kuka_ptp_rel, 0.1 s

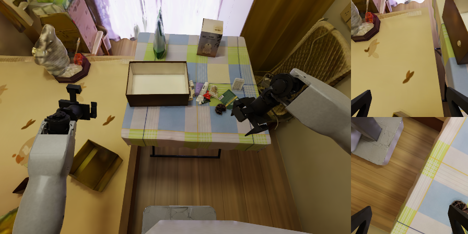R joints -31 -57 47 112 10 -17 83, 446 -195 282, -14 31 -94, 91 42 1, 89. L joints -11 24 11 -104 12 44 8, 563 444 215, 78 8 -62, -1 -99 -15, 89. Torso joints -170. Base. Head 0 62. Camera 159 61 860, 47 -2 -88, 1 -100 2

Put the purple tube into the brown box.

L: GRIP(88.5)
SET_base({forward 5.1, left -0.2, turn_left 0.00})
